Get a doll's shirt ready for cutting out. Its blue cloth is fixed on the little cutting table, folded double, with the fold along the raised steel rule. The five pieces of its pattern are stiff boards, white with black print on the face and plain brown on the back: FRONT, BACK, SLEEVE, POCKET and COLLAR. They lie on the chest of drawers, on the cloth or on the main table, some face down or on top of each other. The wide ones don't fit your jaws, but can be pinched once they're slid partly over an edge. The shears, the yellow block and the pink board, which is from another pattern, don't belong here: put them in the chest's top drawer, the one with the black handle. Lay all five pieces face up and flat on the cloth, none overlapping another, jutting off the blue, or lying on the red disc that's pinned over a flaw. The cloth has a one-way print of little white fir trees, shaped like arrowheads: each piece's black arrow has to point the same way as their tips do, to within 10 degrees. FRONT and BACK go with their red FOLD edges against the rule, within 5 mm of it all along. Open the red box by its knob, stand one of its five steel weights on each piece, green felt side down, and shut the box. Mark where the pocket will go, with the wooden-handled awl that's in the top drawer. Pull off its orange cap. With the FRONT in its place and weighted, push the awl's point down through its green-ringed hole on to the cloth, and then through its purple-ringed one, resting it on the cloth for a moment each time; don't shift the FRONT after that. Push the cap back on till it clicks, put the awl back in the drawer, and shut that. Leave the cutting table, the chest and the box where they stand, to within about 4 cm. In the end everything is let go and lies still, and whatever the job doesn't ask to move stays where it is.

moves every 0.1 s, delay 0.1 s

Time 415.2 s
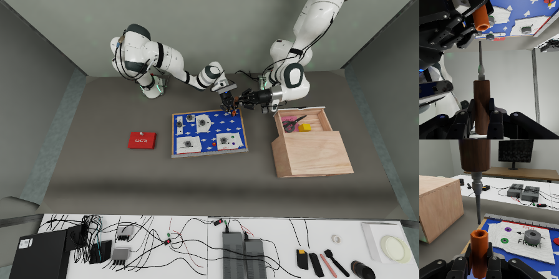C570 R533708365537534414408500461022e405624413 L530671368402520495504498400022e631591464

L500506498500496500490
L500505498500496500490
L500505498501496500490
L500505498501496500490
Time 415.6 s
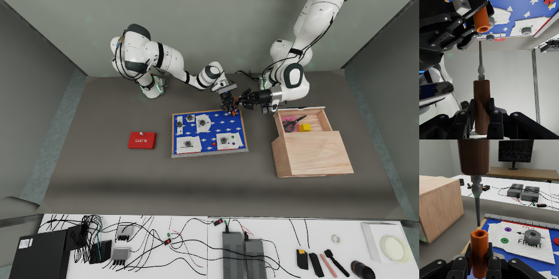C570 R533708365537534414408500461022e405624413 L530671368402520495505498400022e631591464

L500505500500497500490
L499504501
L499502501
hold
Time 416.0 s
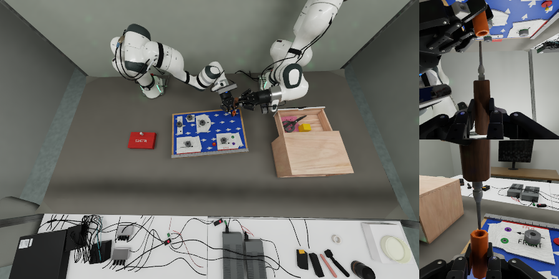C570 R533708365537534414408500461022e405624413 L530673368402520493507498400022e631591464

hold
hold
L501498500
L501498500
L501498500
L501498500
L501498500
L501498500
L501498500
L501498500
L501498500
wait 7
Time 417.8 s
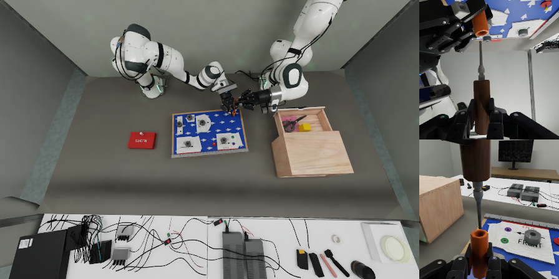C570 R533708365537534414408500461022e405624413 L530673368402520492508498400022e631591465

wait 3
L501502499
L502502498
L501504497
L500506498
L499509498
L499511498
L499513498
L499515498
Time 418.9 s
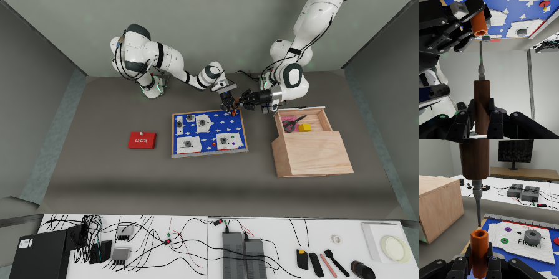C570 R533708365537534414408500461022e405624413 L530673367402520492508497400022e631591465

L499517497
L499519497
L498517496
L498517496
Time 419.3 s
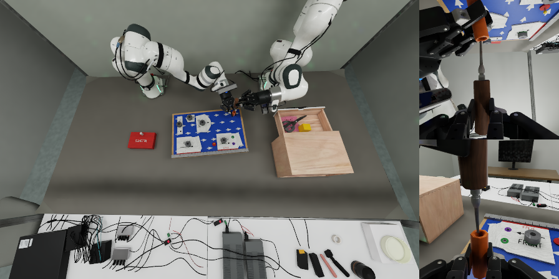C570 R533708365537534414408500461022e405624413 L531675368402521492508497400022e631591464

L498517496
L498517496
L498518496
L498517496
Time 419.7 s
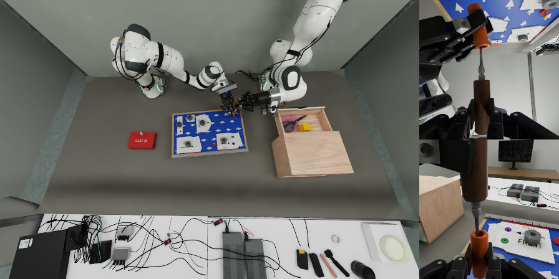C570 R533708365537534414408500461022e405624413 L530678368403521492508497400022e630591462

L499517496
L499517496
L499517496
L499518496
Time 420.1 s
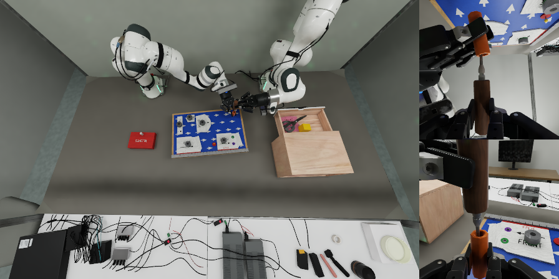C570 R533708365537534414408500461022e405624413 L530680368403521492507497400022e628591460

L499518496
L499518496
L500518496
L500518496
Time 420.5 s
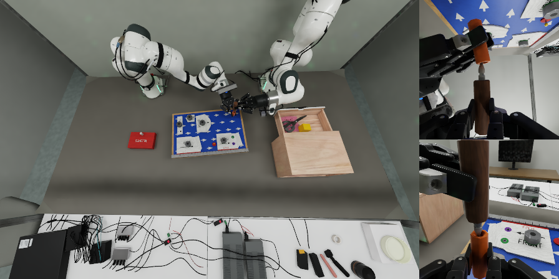C570 R533708365537534414408500461022e405624413 L530683368403521492507497400022e627591458

L500518497
L500520496
L500522496
R501498499 L501524496
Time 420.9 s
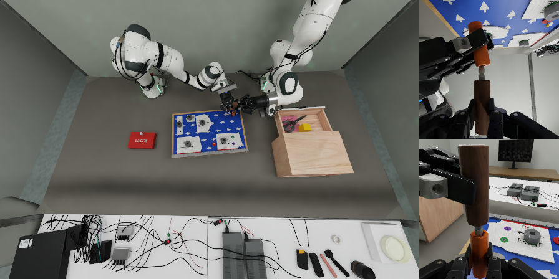C570 R532708365537535414408500461022e405624412 L530684368402520492507497400022e626591457

R501497499 L501526497
R502497500 L501528497
R502496500 L501531497
R503496500 L502533497
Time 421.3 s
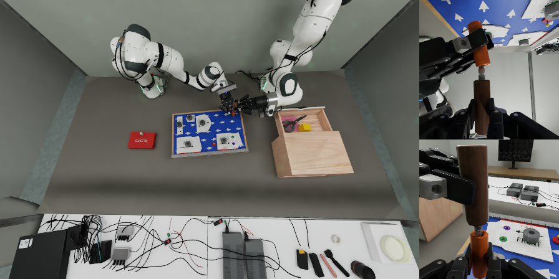C570 R532709365537535414408500461022e405624412 L530685368402518492508497400022e625591455

R503495500 L502536498
R503495501 L502538498502500497490
R503495501 L502541498502500497490
R503495501 L501543499501500496490
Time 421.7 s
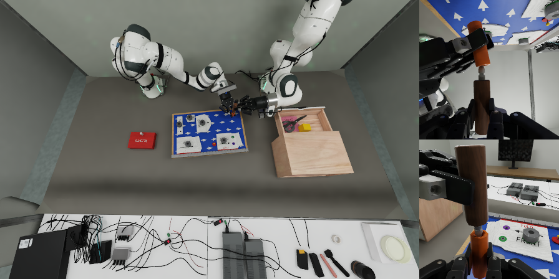C570 R532709364537535414408500461022e405624412 L530685368402516492508497400022e625591454

R503495501 L500500500500500500490
R504494501
R504494502
R503498503 L500504501
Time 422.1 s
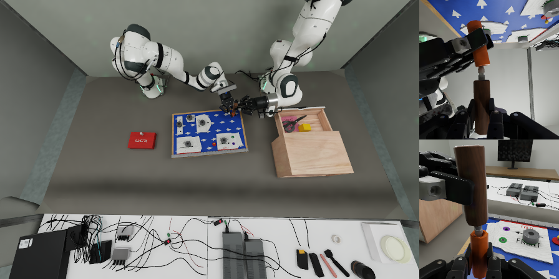C570 R532708364536534413408500461022e405624412 L530684367401514491508497400022e625591454

R501502504 L499508502
R501505505 L499511503
R501506505 L499515503
R501506505 L499518503
R501506505 L499521503
R501506505 L499524503
R501505504 L499524502
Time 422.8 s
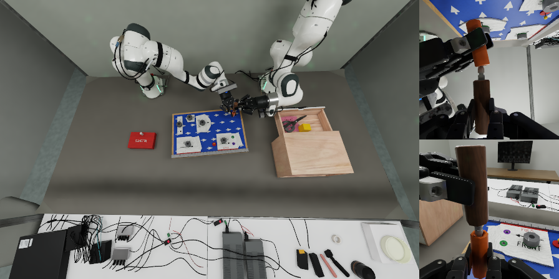C570 R533707364537534413408501461022e405623413 L530683367401514491508496400022e626591455

R501505502 L499526501
R500504500 L499528500
R500503500 L499530499
R500502499 L499532498
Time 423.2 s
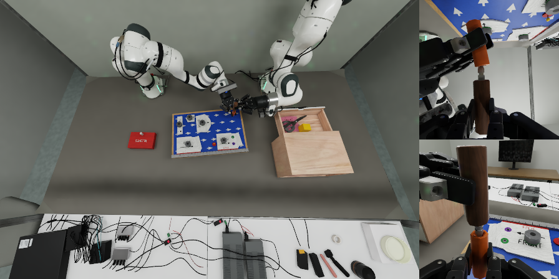C570 R533708365537534414408501461022e405623413 L530684368401514492508497400022e625591455

R500500498 L499533497
R500499497 L499534497
R500497497 L499535497
R500496497 L499536497
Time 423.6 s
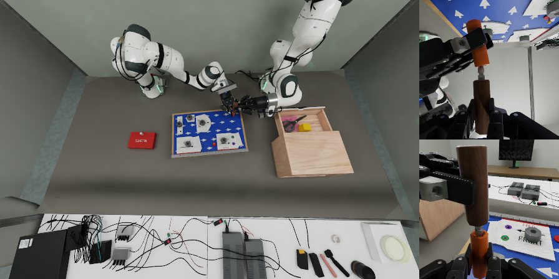C570 R533709365537535414408500461022e405624412 L530685368401513492508497400022e625591454

R500494497 L499538497
R501494497 L499541497
R501494498 L499543498501500497490
R501493498 L499545498501500496490
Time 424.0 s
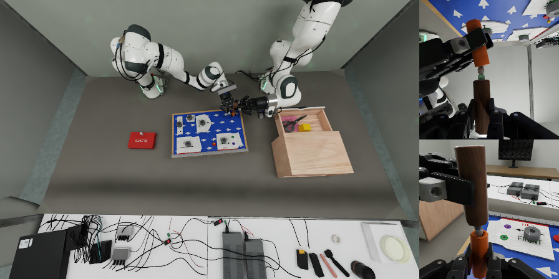C570 R532710365537535414408500461022e405624412 L530686368401512491508497400022e624591452

R502493499 L499547499501501495490
R502493499 L499550499501501494490
R502493500 L499553500501501494490
R502493500 L500500500500500500490
